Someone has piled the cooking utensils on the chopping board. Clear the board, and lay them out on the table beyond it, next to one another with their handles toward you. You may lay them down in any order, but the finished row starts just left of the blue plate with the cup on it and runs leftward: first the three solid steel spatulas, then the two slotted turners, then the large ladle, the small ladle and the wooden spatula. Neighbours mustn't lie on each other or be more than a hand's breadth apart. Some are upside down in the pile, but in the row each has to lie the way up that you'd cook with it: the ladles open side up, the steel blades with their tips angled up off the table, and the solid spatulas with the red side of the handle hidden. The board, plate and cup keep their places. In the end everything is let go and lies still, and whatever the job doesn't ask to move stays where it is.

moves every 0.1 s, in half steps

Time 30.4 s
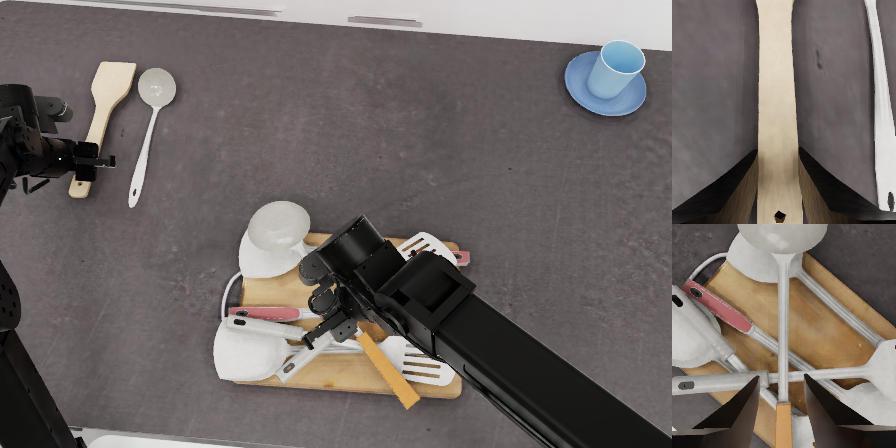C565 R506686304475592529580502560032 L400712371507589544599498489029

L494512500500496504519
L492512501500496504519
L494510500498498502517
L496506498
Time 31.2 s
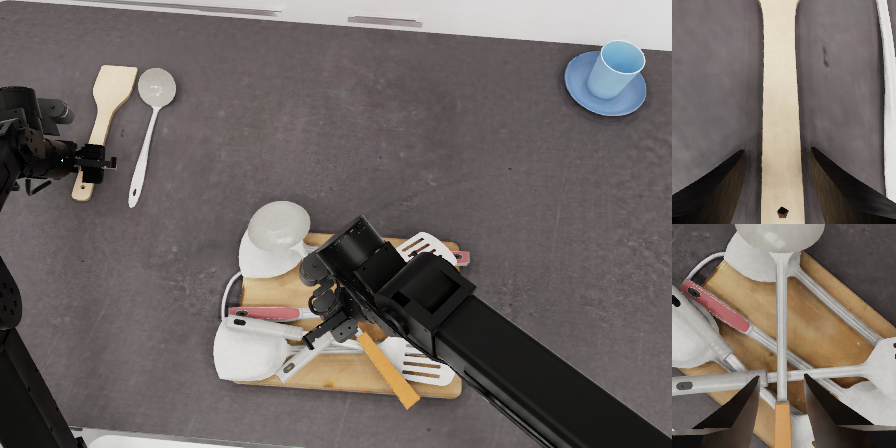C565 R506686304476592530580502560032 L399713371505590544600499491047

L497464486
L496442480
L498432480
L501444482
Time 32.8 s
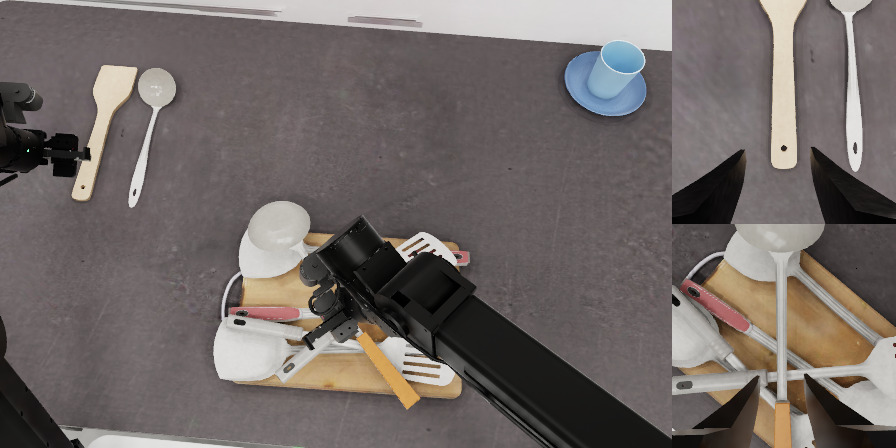C565 R507686303476593530580502560032 L398694362504590543600499492047

L504492500
L504494500
L504494500
L502494500
hold
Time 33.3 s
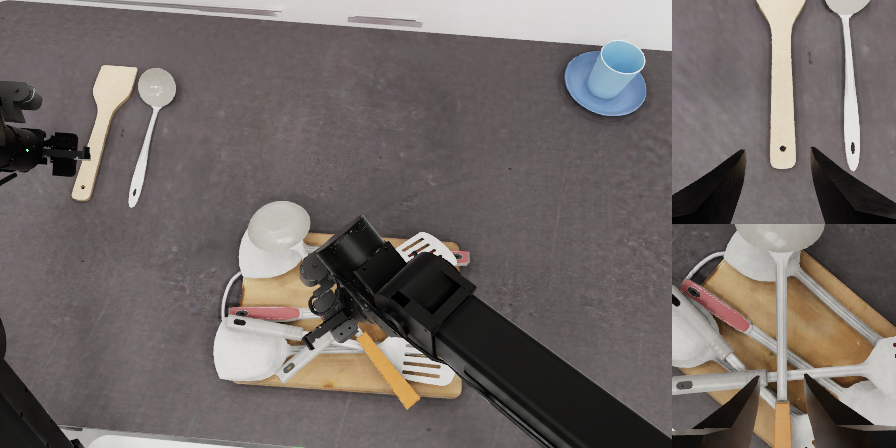C565 R507686303476593530580502560032 L398693362505590544600499491047

hold
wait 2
R497518506
R493536511
R488558519
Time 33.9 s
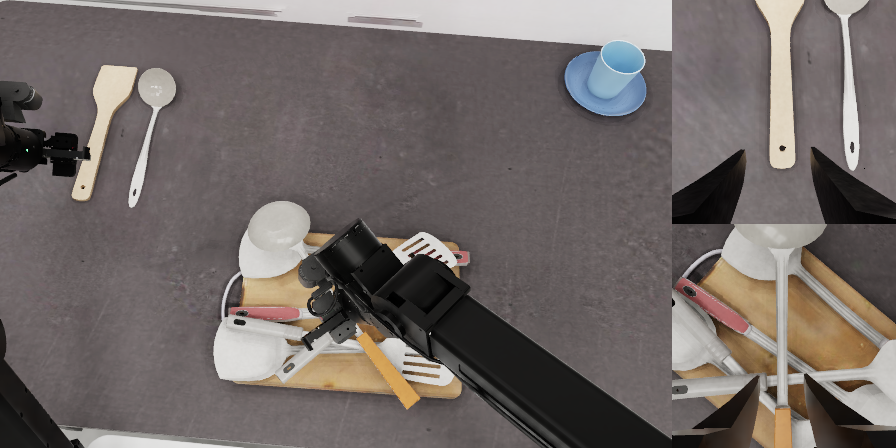C565 R506690304476593529580502560032 L398693362505590544600499491047

R484568525498500502500
R484562525
R484552521
R483540515
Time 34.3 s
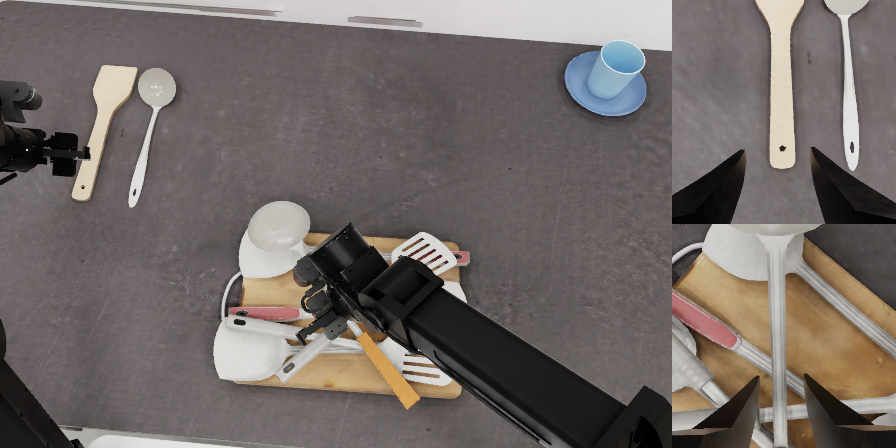C565 R504701308477593529581502559032 L398693362505590544600499491047

R485536513
R491522509
R494512504
R496506502500498502469
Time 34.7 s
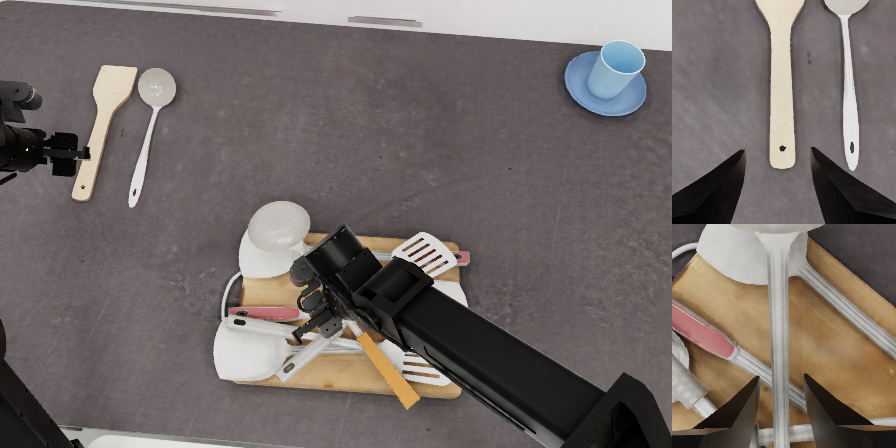C565 R503704309476593529581502559025 L398693362505590544600499491047

R498506500500498500469
R498506500500498500483
R498504500498498500490
R498504500498498500490
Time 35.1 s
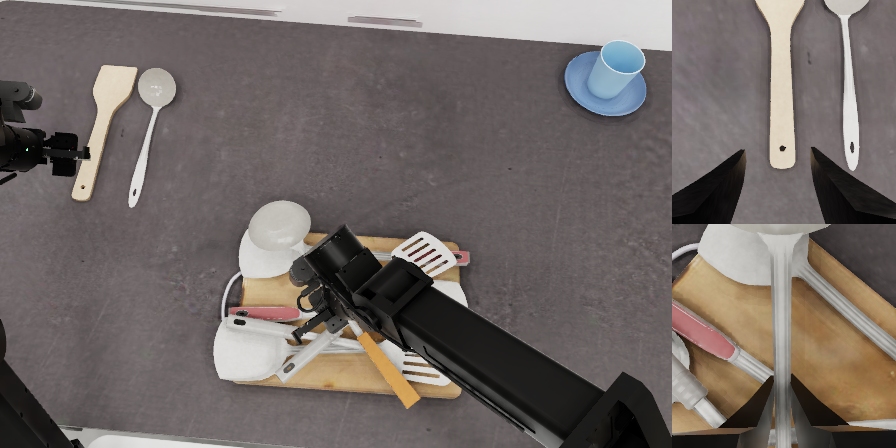C565 R502704309476593529581502559011 L398693362505590544600499491047

R500504500500500500490
R500480500 L519500508505498494500
R500456500 L537500515511496487500
R500430500500500502490 L556500523516492481500
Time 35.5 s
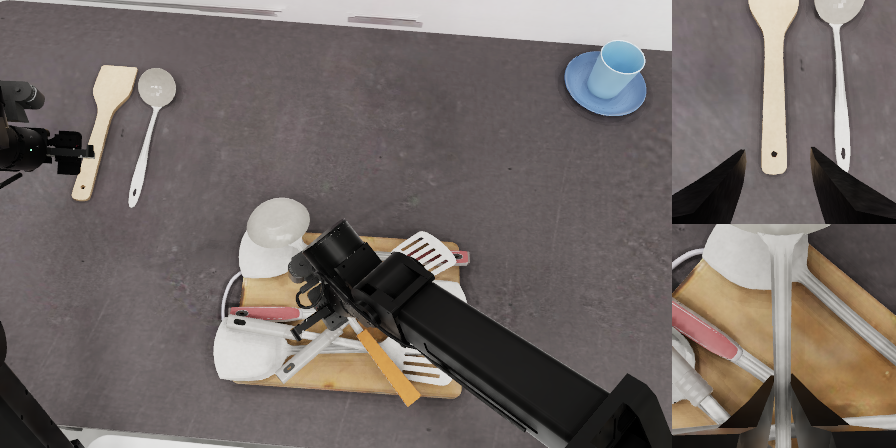C565 R502700310476593529580503559011 L402693363508588548600495492047

R502416500500502504490 L567500529518492476500
R504424500 L559498529516492479500
R506450505497508512490 L563498529518492476494
R507470511494514523490 L569498530520490474494
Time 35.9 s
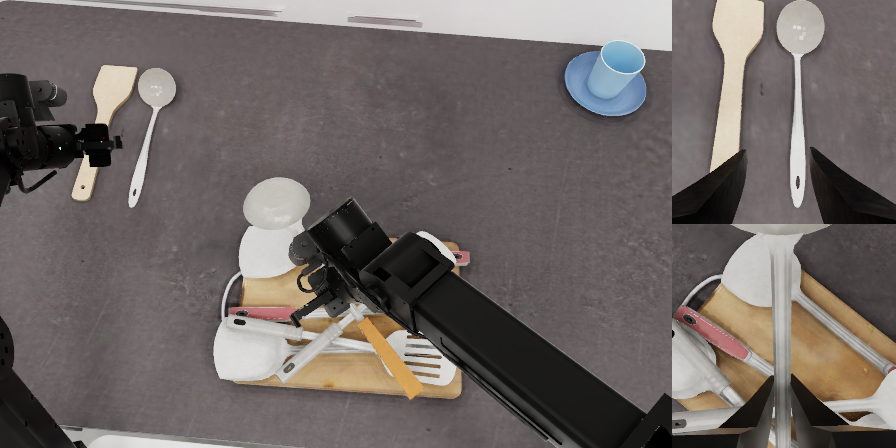C565 R502689311472591529582507557011 L414693368518580557598482495044

R503476514496514526490 L563496529518490476500
R497476518498514530490 L566494527518492476500
R496476520499514532490 L568492522518492472500
R498478520498514530490 L562494519516492475500
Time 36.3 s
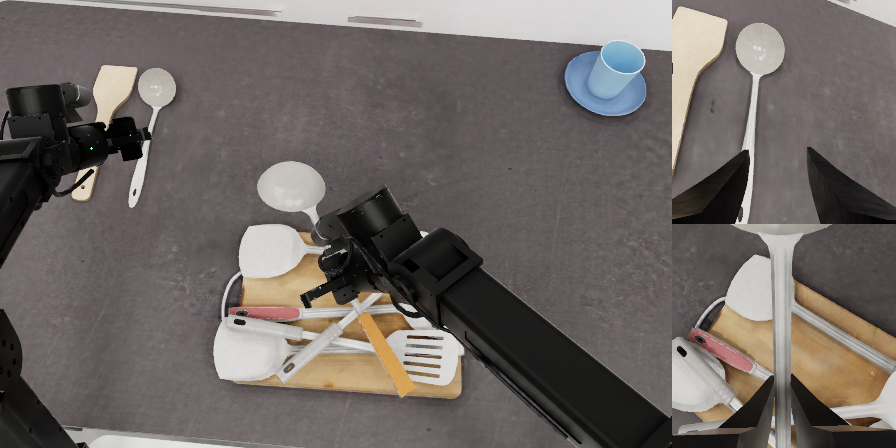C565 R503688314460587530584522549011 L426692372527571566594467497042

R496476520500514530490 L565490515514494473500
R494474523499516534490 L573488510516496471500
R496474520500514530490 L563488509514496473500
R496474522500514530490 L562486503512498471495
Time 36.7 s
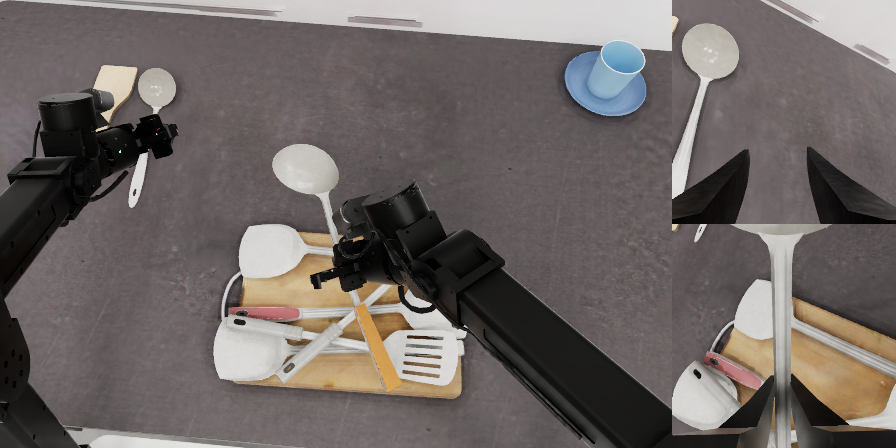C565 R504686318449580533584537541011 L439691373537560571588452495041

R496472522499514534490 L568484496511498469495
R496474522498512530490 L562486495510500473500
R496470524501510532490 L563484491510502471500
R494470525499510536490 L567480486509502467500
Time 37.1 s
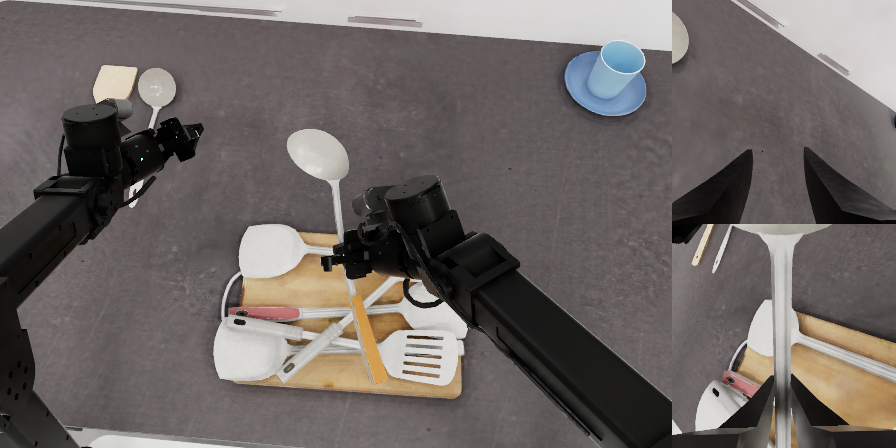C565 R504685321440572535580550534011 L449689372546550574579440492038

R498470524499510532490 L559482487508502471500
R496468524499508532490 L561480481506504471500
R496468526499508536490 L564478475505506469500
R496472524501506532490 L554482475506506471500
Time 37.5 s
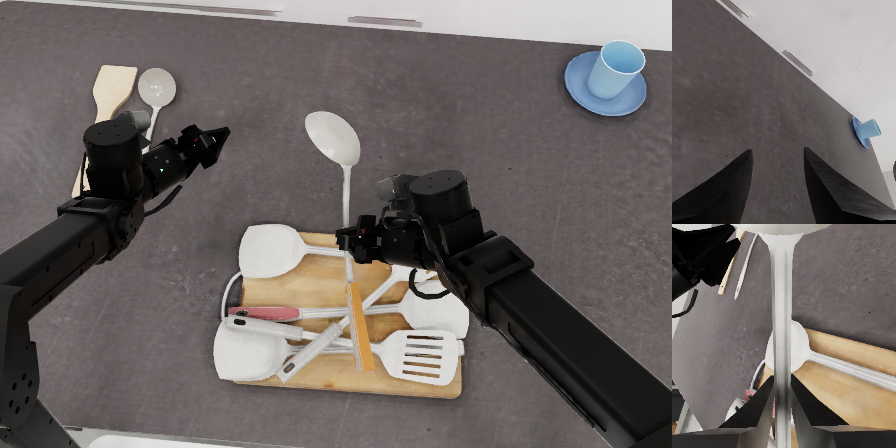C565 R504682326429559538569567527011 L462685367557537573565425487038

R496472526501506532490 L554480471504508472500
R496470526499504536490 L557478463504508470500
R498472524499502532490 L551478466502508472500
R498470526499502532490 L551478462502510472500
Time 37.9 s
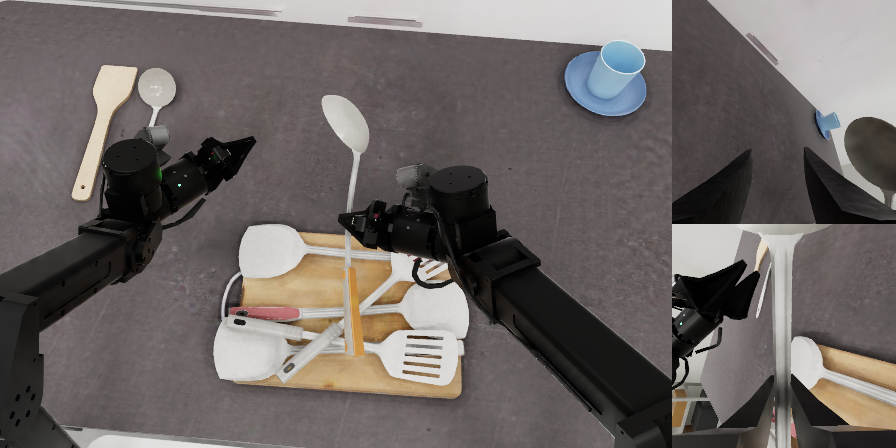C565 R505680330421547540559578523011 L472682361566527570552416483038

R498470528499502536490 L549476456500512470500
R500472526499502532490 L545480456500510474500
R500468528499498532490 L544478452498512474500
R498464530499494536490 L546476446498514472500
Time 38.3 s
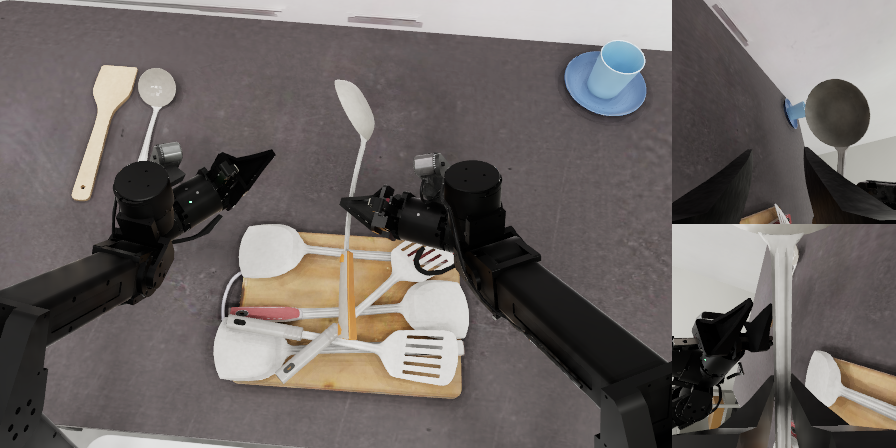C565 R505678336414531540541589520011 L481678352576514564534408480038

R500468530499494532490 L540478449498514474500
R501466532499492532490 L540478447498514474500
R501464532501490532490 L538478447498514474500
R502466530500490530490 L536478449498514474500
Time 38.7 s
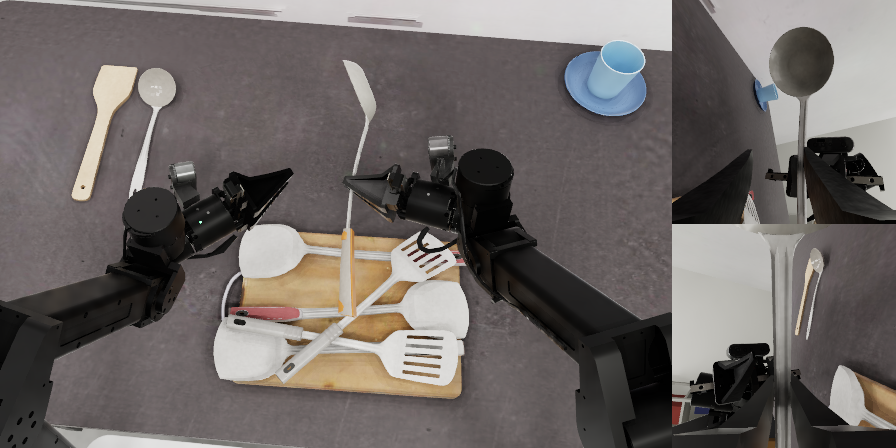C565 R506675343408515536522596518011 L489675342583503556517404479038

R501472518501492518490 L523484468499510484500
R499474514501492516490 L518488474499506486500
R501478514501492516490 L516494475497506488500
R503482516501494514490 L518494472497506488500
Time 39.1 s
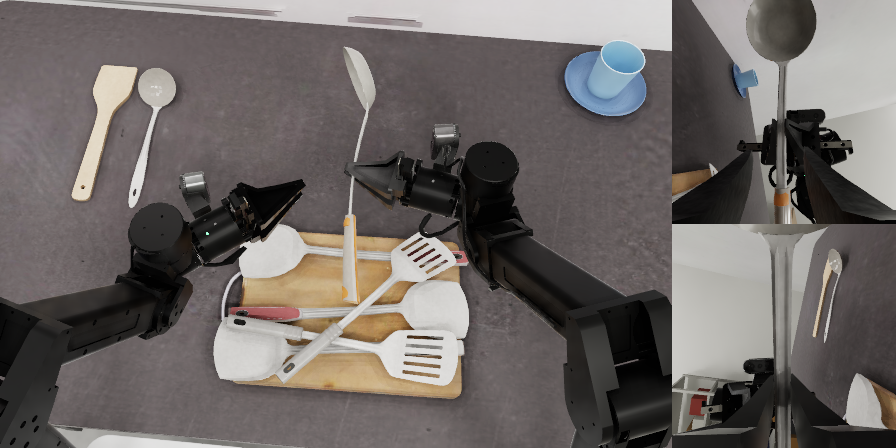C565 R506672346406506532512598518011 L493672337586496551508402479038

R503482512501496512490 L514496477497506490500
R501482508501496510490 L510498481497504492500
R501484508501496508490 L509498485499502492500
R501486508501496508490 L511500485499502492500
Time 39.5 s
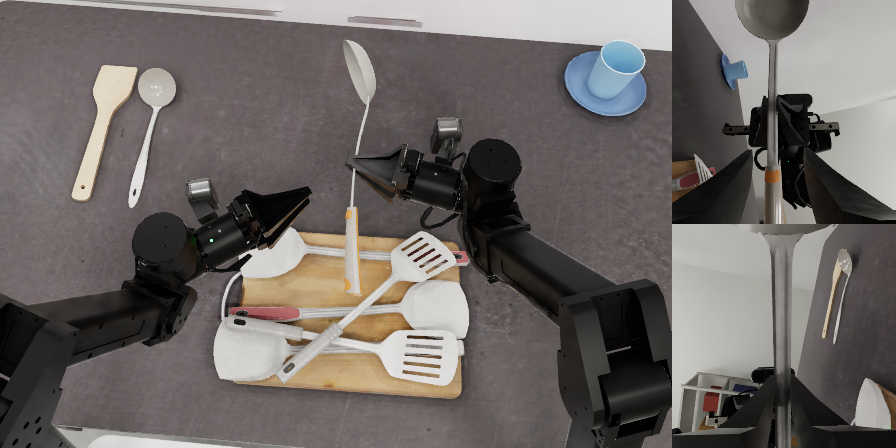C565 R506671348405501530506598518011 L495670333588492548502402480038

R501486508501496508490 L509500487498502494500
R503488508501496508490 L507500487498502494500
R502488506502498506490 L505500490
R502490504 L501502494
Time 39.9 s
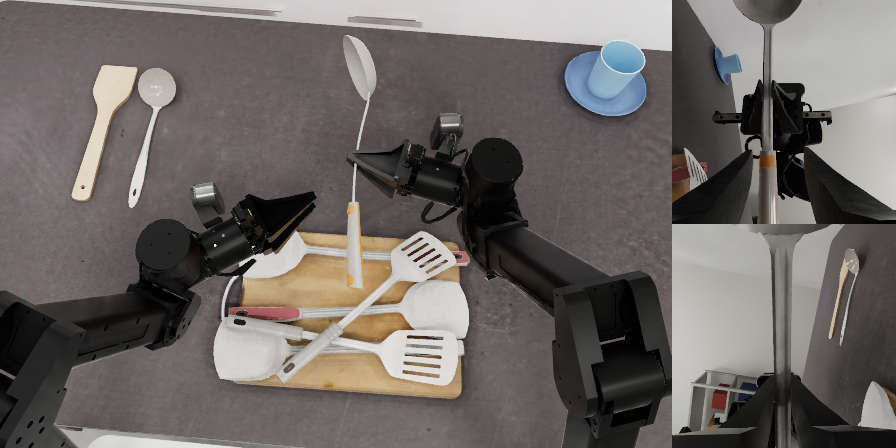C565 R507670349404497529503598518011 L497670331588490546499402480038

R500490502 L500504498
R500492500 L498504500
R500494500 L498504500
R500494500 L498504500
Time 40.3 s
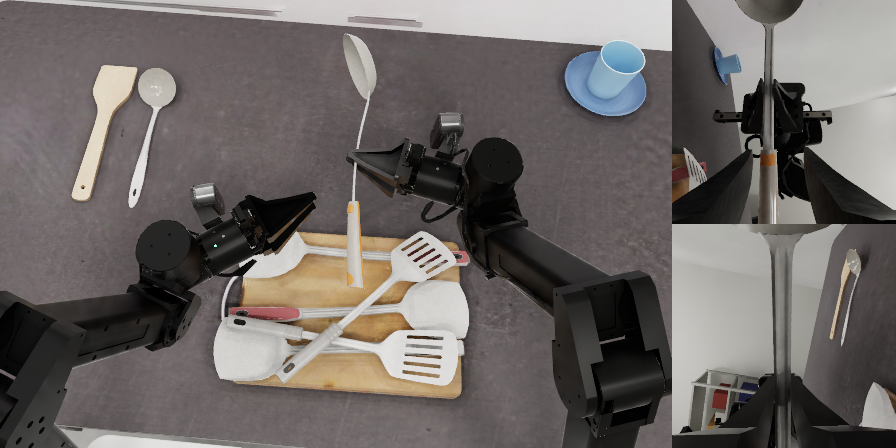C565 R507670349404497529502598518011 L497670331588490546499402480038

R500494500
R500496500
hold
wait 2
L521502510500502500500
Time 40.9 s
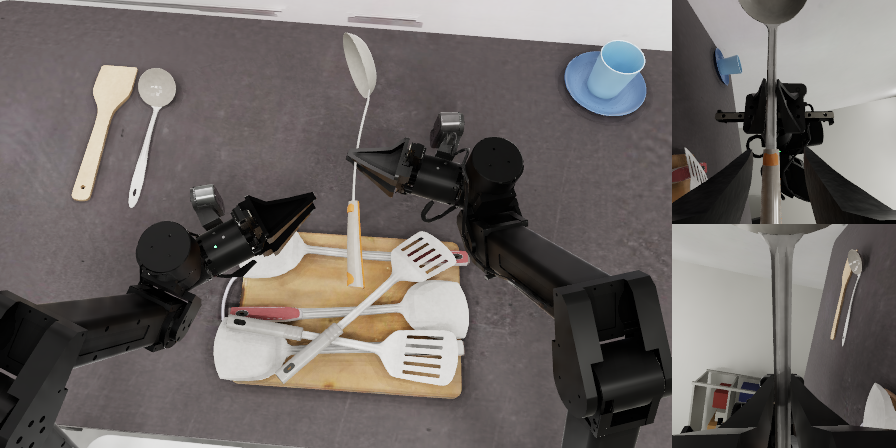C565 R507669349404497529502598518011 L497670331588490547499402481038

L540506521500504502500
L553502530502506502500
L555502532
L550500528
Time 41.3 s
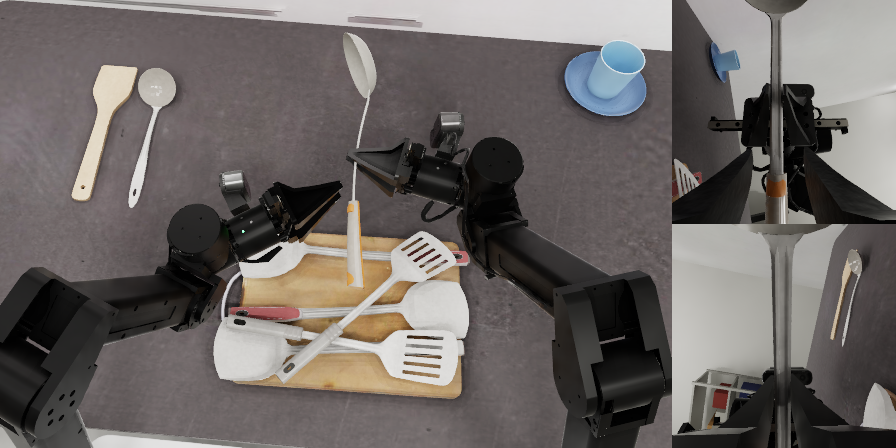C565 R507669349404496529502598518011 L506671337589490544498402481038

L546498524
L527498516
L511500509
L500500506500500502463
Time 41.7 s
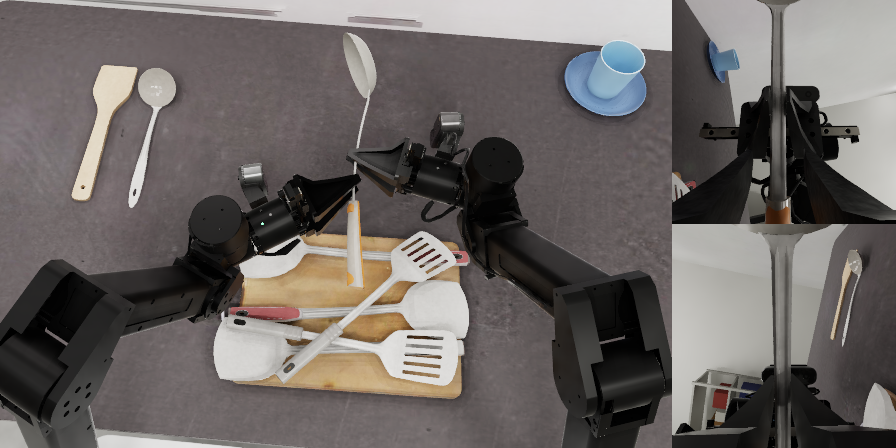C565 R507669349404496529502598518011 L511671339589490544498402481031

L500500504500500502463
L500500502502500502477
L500500502502500502490
L500500502502500502490
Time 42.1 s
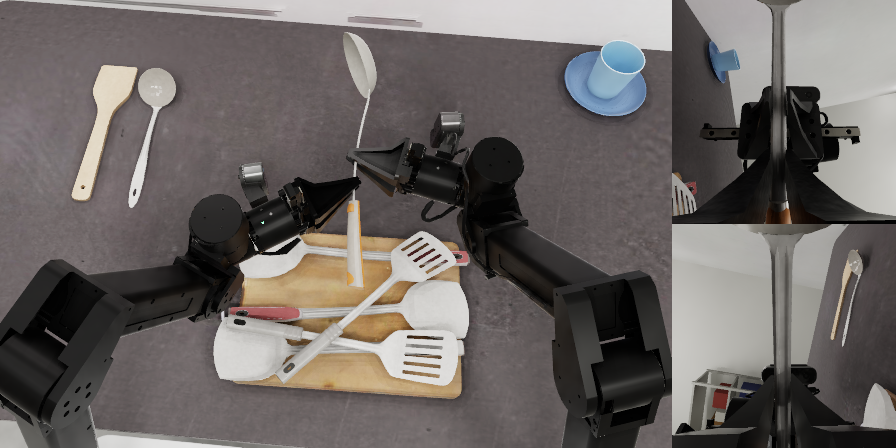C565 R507669349404496529502598519011 L511671339589490544499402481011

L500500502500500502490
R500500500500500500523
R498500500498500500523
R498500500500498500518
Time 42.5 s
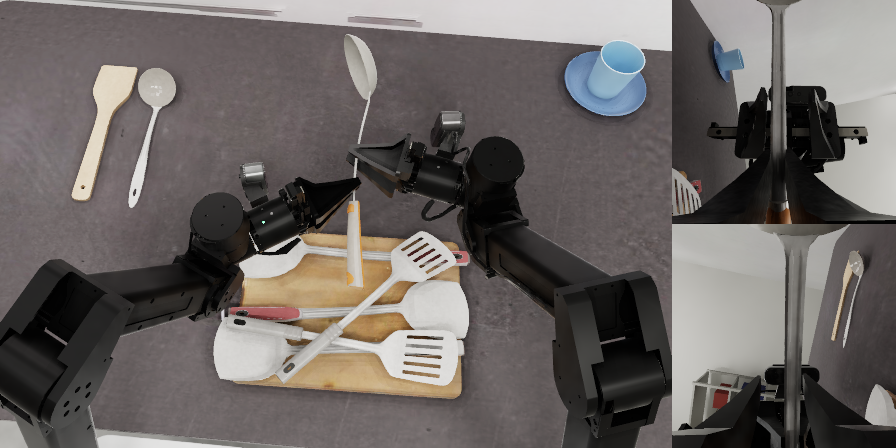C565 R507669349404496529502598519032 L511672339590492544500402481011

L498492498
R500506500 L498492498
R500506500 L498492498
R500506500 L500494498
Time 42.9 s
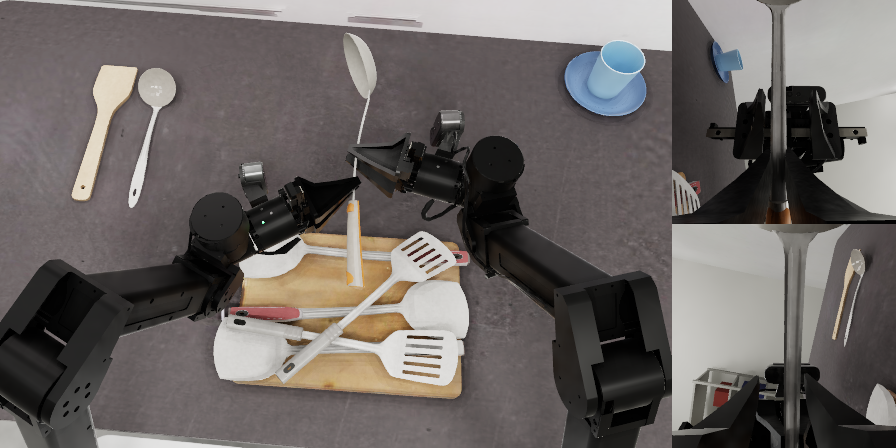C565 R507668349404496528502598519033 L511671339589492544500402481011

R524506494
R545506488
R567500482498506500500 L493504507500500504490
R572492478500508502500 L483506511501498510490
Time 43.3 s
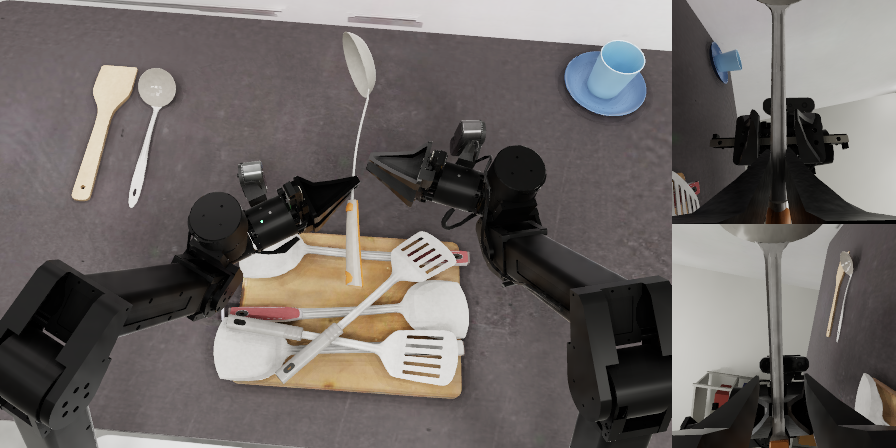C565 R515671347405497531502599517033 L510671340589492544501402480011

R564492477500508502500 L479510514499498514490
R564494477496512502500 L475512518500498520490
R568494474494518502500 L472518522500498526490
R574494474494522504500 L468518527502498528490
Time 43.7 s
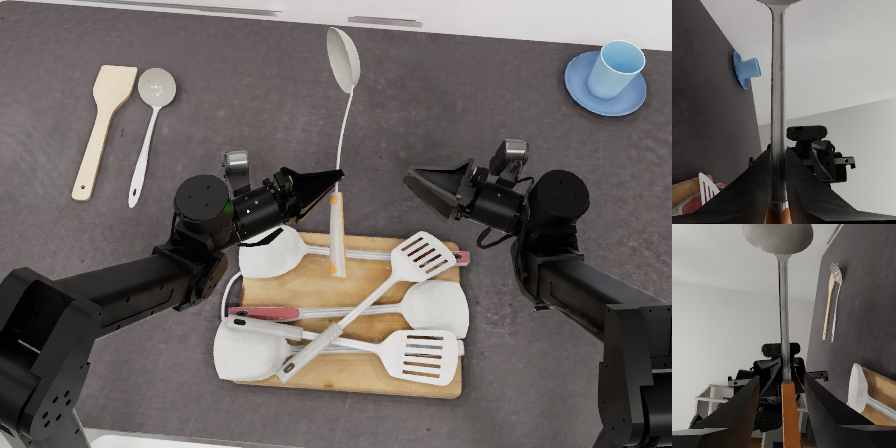C565 R528671342408497539502599513033 L505673344589503546513403481011

R574496478494524504505 L466522527500498530490
R574496478492524505505 L464522525500500530490
R574494478492524505500 L464522525500500530490
R547494488496514502500 L479516514500500520490
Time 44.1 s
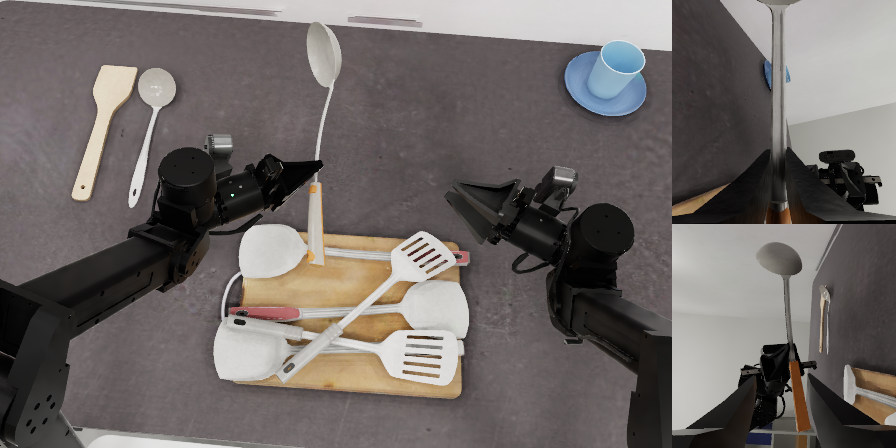C565 R541671337414498551501600507038 L498676348586516548528406481011

R547488488496516502500 L479516514500500522490
R558484479494520502500 L472514520502500526490
R574480478492524503500 L460514527502498530490
R567468480490524503500 L460518527500498530490
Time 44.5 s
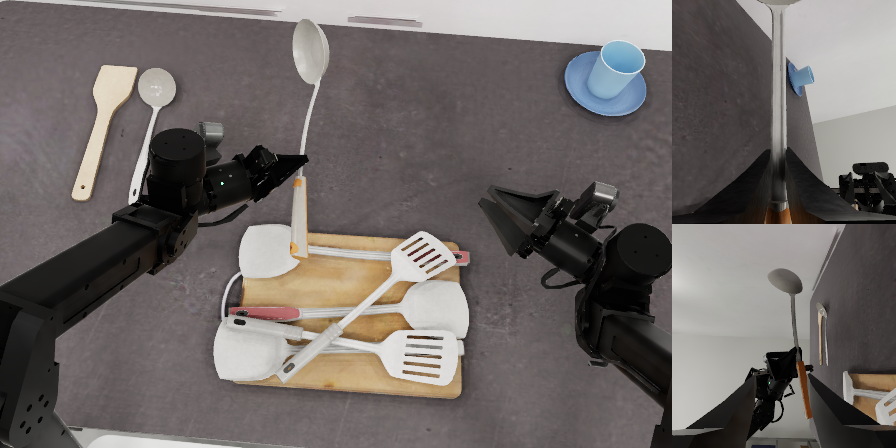C565 R553668333421499562501600503038 L492679353581530549544412482011

R559456481490522505500 L462522525500498530490
R557448483490522505500 L460522525500498530490
R535470491492516503500 L452528532499498536490
R514492497494508502500 L445532537497496542490
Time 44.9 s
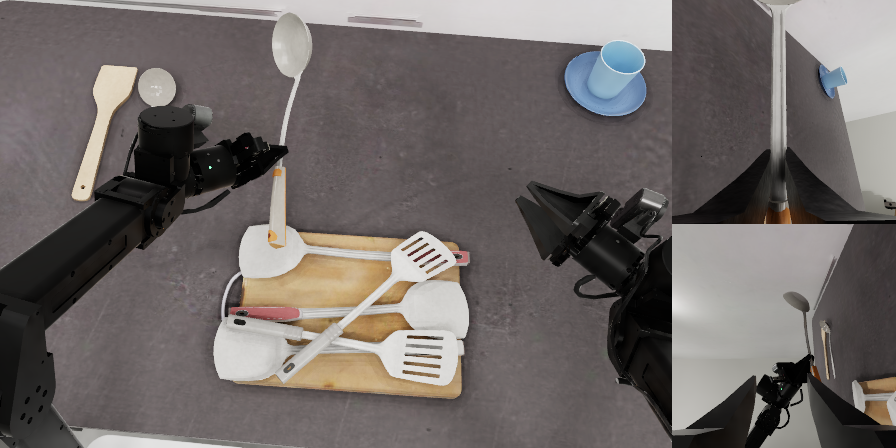C565 R561661331428500570499600499038 L484681359573545552561422483011

L439536539498496546490
L439538537498496546490
R502496502 L439536535498498546490
R502496502 L439536535498498546490
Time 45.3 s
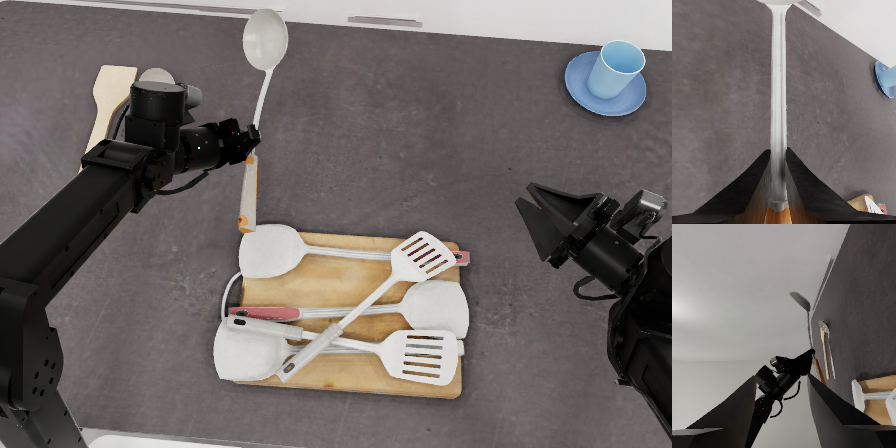C565 R561661331429500570499600498038 L472686367556563554580442485011

L437534537498498546490
L437534537498496546490
L437534537498496546490
L437532537496496545490
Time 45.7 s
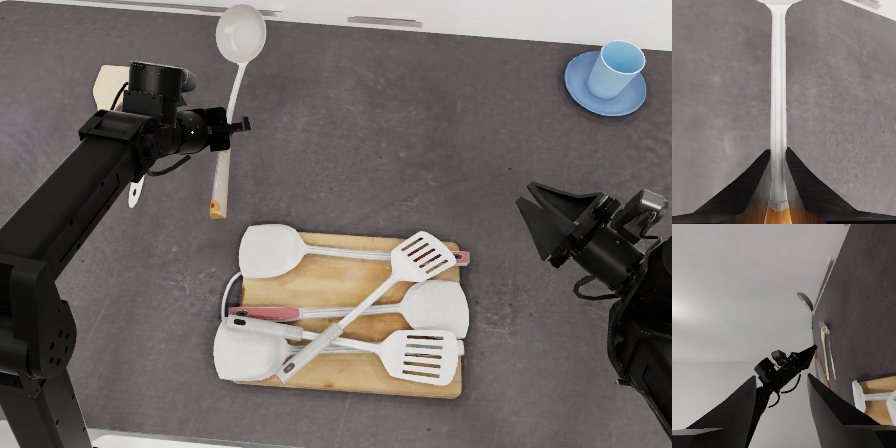C565 R561661331429500571499600498038 L461691374534576555594467488011

L435532538496496545490
L435532536496496545490
L443544535497496540490
L449556534497496536490
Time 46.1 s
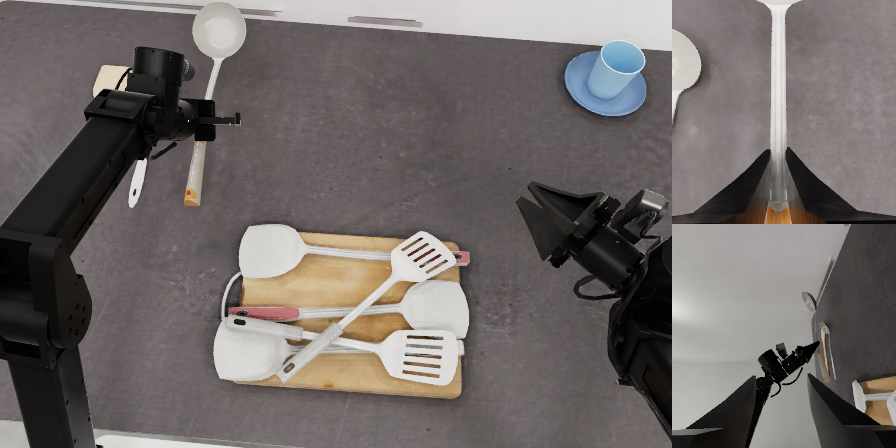C565 R561661331429500571499600498038 L452696381515582556599489490011

L466546523496498524490
L484548519497500512490
L498554520
L499558518
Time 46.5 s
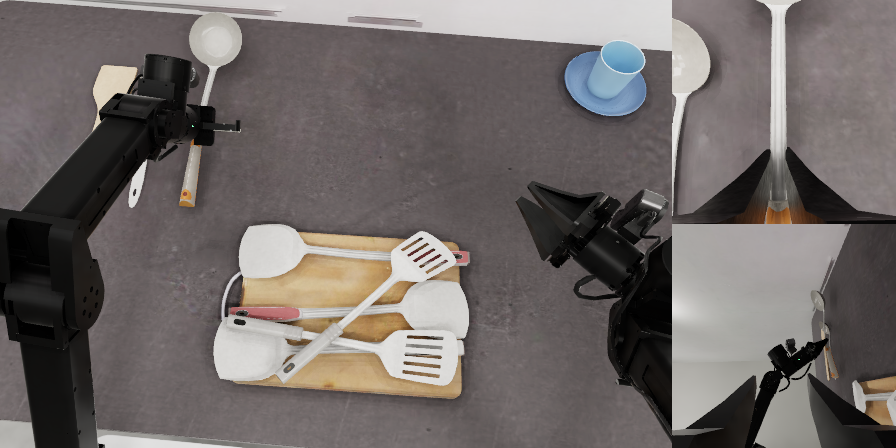C565 R561661331429500571499600498038 L448706386506583555600499491011

L499552512
L499528508
L500514504
L500508500498500502518
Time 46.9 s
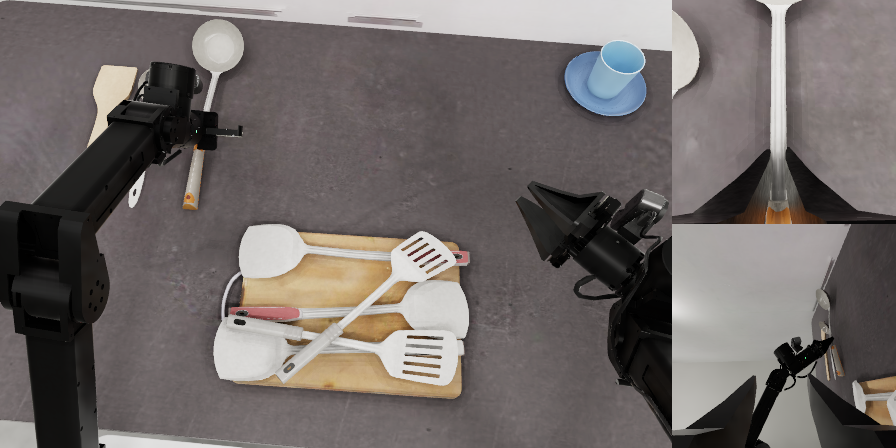C565 R561661331429500571499600498038 L448710387506583555600499491011

L500508500498500502518
L500508500498500502515
L500510498
L500508496
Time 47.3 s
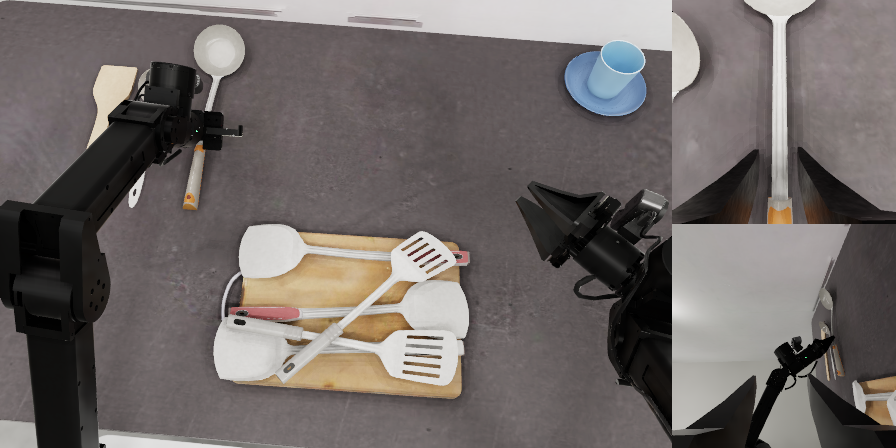C565 R561661331429500571499600498038 L447711387506583555600499491029

L500504496
L500504496
L499480490
L499456482
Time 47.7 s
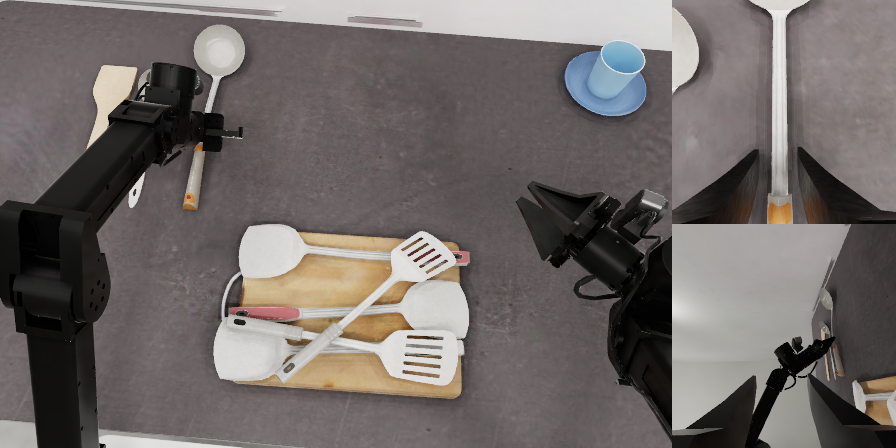C565 R561661331429500571499600498038 L447710386505584554600500491029

L509440465500504500500
L520436452502508500500
L522452448498510500500
L531472443496514498500
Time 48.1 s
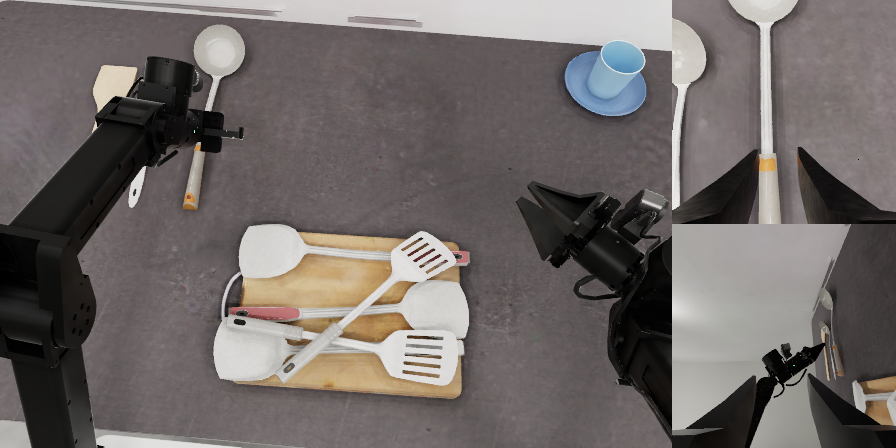C565 R561661331429500571499600498038 L451699378508584554599500486029

L539486437496516498500
L545490432496518498500
L532490453500514498500
L532486455500514498500
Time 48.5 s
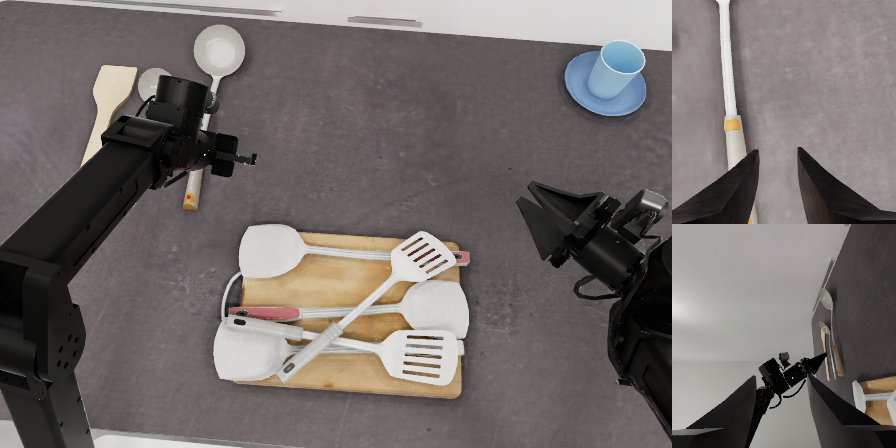C565 R561661331429500571499600498038 L457698367513585551597499477029

L534486447500514498500
L543486436498516498500
L534488455500514498500
L532490455498514498500
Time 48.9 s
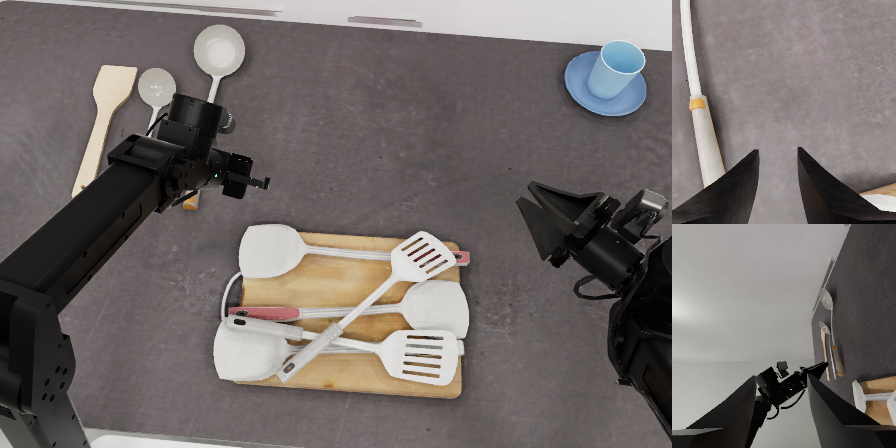C565 R561661331429500571499600498038 L464696358517586548595499468029

L534490445498514498500
L543486432498516498500
L532490451498512498500
L530492451498512498500
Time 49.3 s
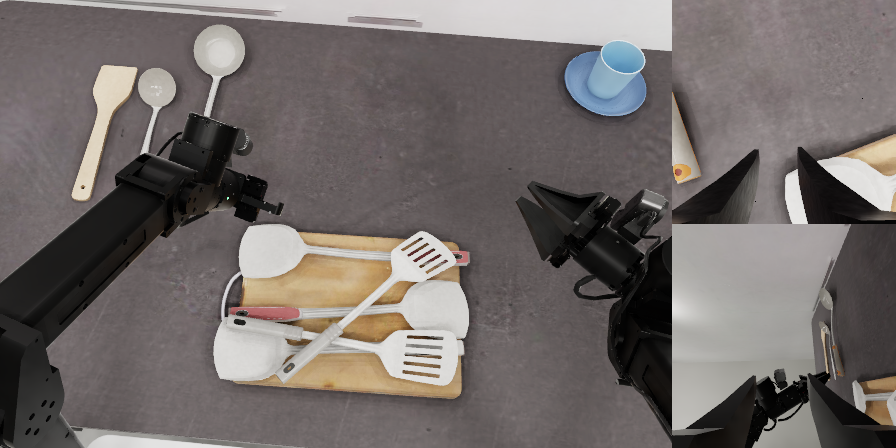C565 R561661331429500571499600498038 L471695348522586545592498460029

L531492443498514498500
L543486432498518498500
L530488451498512498500
L528492452496512498500
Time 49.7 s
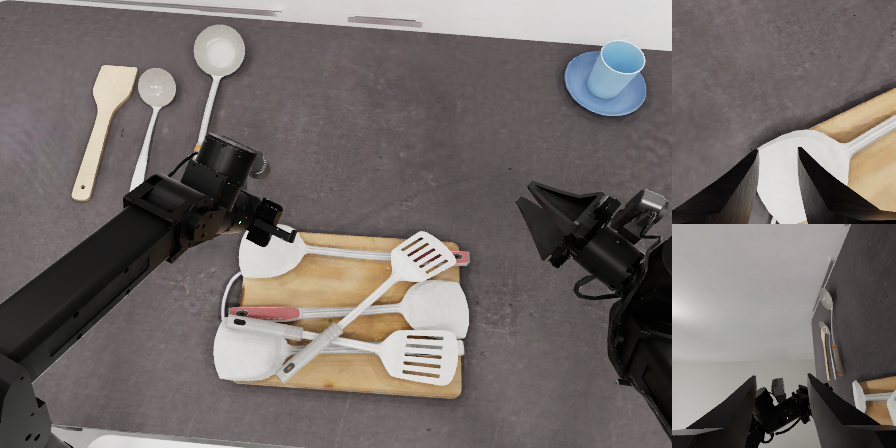C565 R561661331429500571499600498038 L477693338526587542587497452029

L533492441496514498500
L542490430496518498500
L528490452498512498500
L526492452496510498500
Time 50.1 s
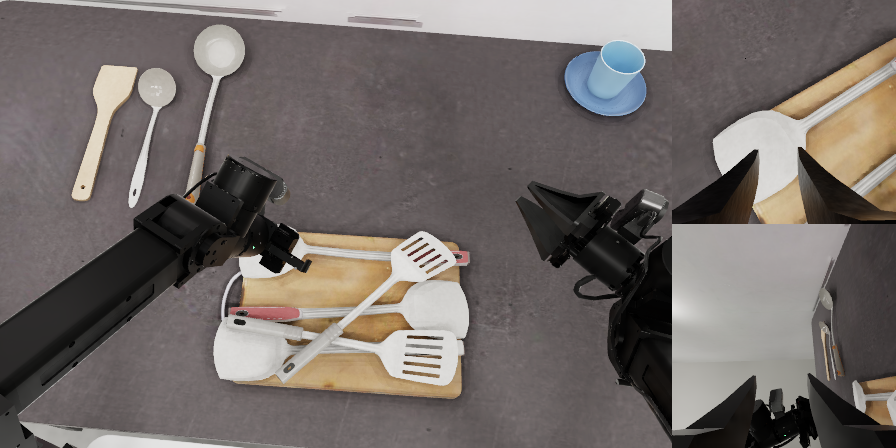C565 R561661331429500571499600498038 L484692328530588538582496443029

L531492443496512498500
L542490430496516498500
L528492450498510498500
L526492452496510498500
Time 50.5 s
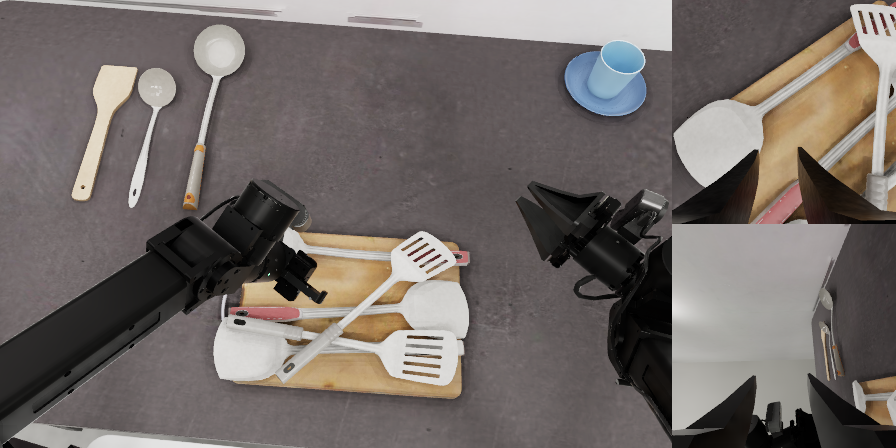C565 R561661331429500571499600498038 L490690318534588533576495436029

L531490443496512498500
L537490433496514498500
L526492450498510498500
L519494460496508498500
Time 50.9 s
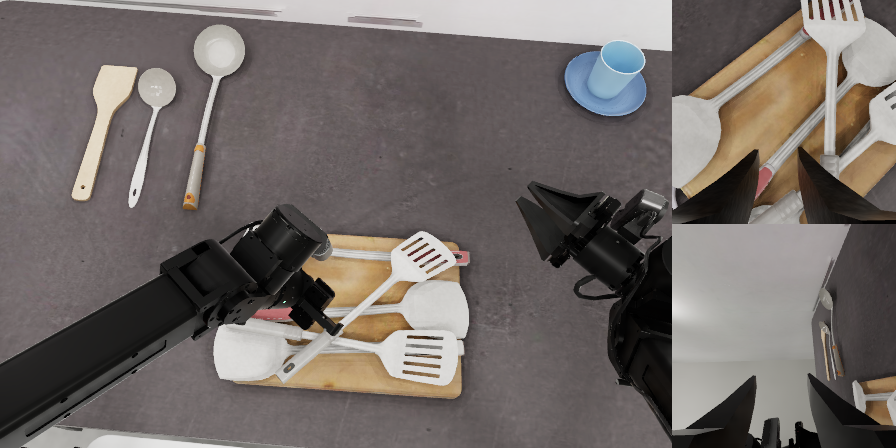C565 R561661331429500571499600498038 L497689308537588529570494429029

L517494464498506500500
L517492464498506498500
L514490473498504498500
L510492479498504498500
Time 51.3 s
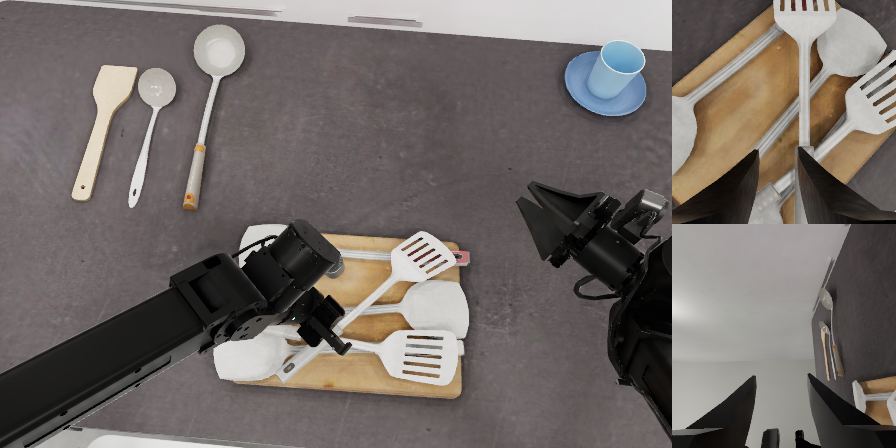C565 R561661331429500571499600498038 L500689303537589526567494426029

L510492481
L511492483500502498500
L509492485500502498500
L507492485
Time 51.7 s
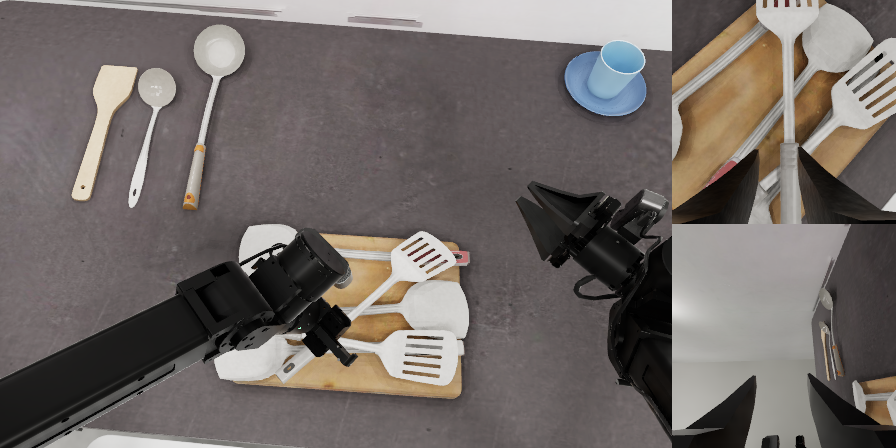C565 R561661331429500571499600498038 L502689300538589525565493424029

L507490485500502498500
L503490492
L502490496
L500492498
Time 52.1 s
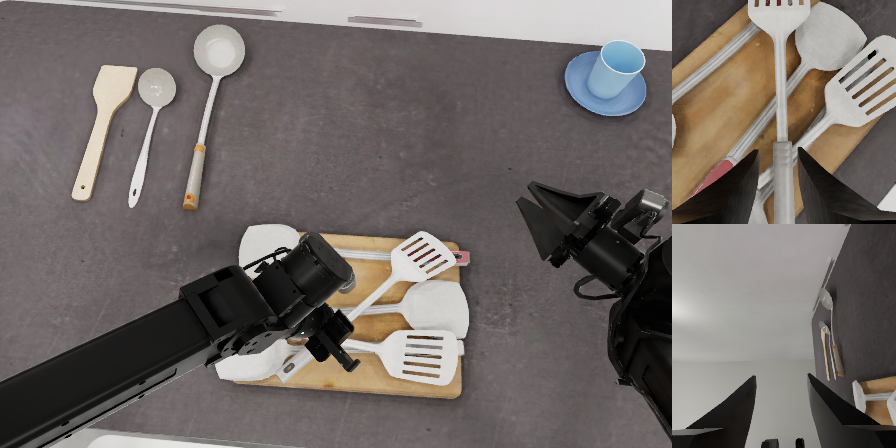C565 R561661331429500571499600498038 L503688298538589524564494423029

L500492498
L500492498
L500492498
L500494500
hold
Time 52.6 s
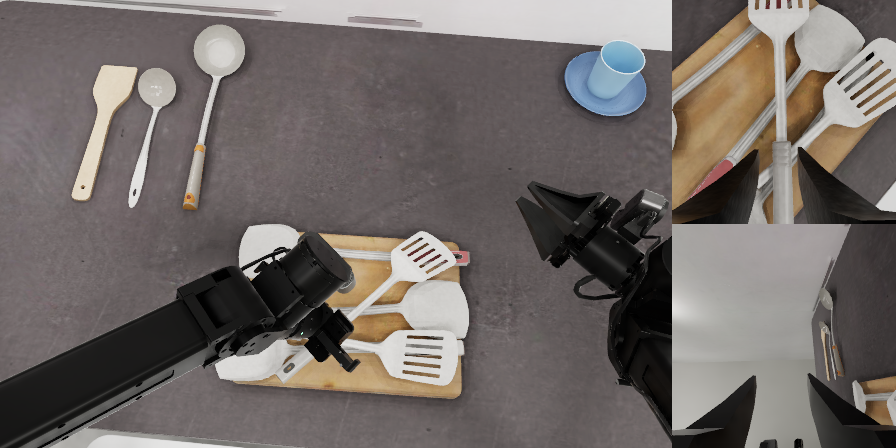C565 R561661331429500571499600498038 L503688298538589524564493424029

hold
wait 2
L506516503
L515532509
L525556514
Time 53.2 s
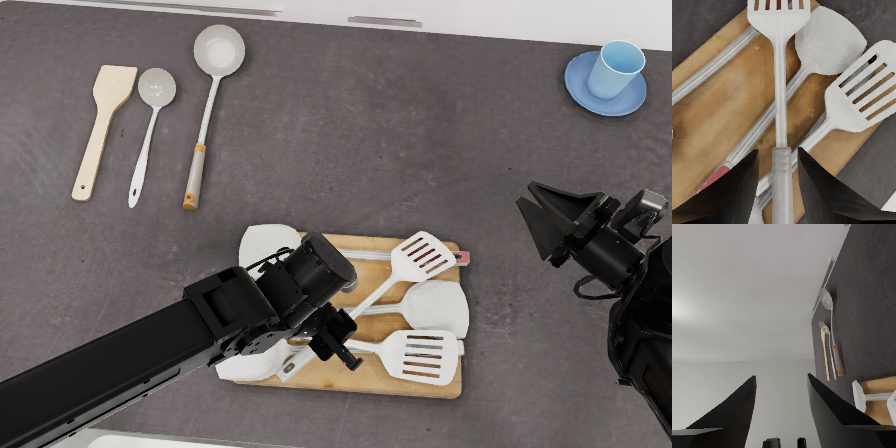C565 R561661331429500571499600498038 L504691299539589525564493424029

L529568516
L529562516
L525550514
L521540510
